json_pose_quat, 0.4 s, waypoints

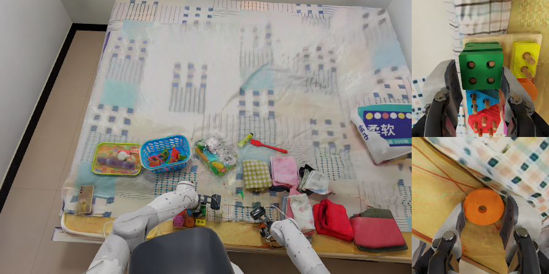R 286 -349 13, 24 14 -96, 51 -86 0, 42. L 385 -38 60, -4 -27 -96, -99 14 0, 46. Camera 55 -38 1428, 47 -3 -88, -6 -100 0
{"right": {"position": [0.286, -0.349, 0.013], "rotation": [0.038, -0.955, -0.261, -0.135], "gripper": 0.042}, "left": {"position": [0.385, -0.038, 0.060], "rotation": [0.106, 0.648, -0.749, 0.091], "gripper": 0.046}}

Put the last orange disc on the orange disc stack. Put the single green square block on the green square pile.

{"right": {"position": [0.287, -0.350, 0.013], "rotation": [0.036, -0.956, -0.256, -0.136], "gripper": 0.035}, "left": {"position": [0.384, -0.039, 0.057], "rotation": [0.106, 0.647, -0.749, 0.092], "gripper": 0.057}}
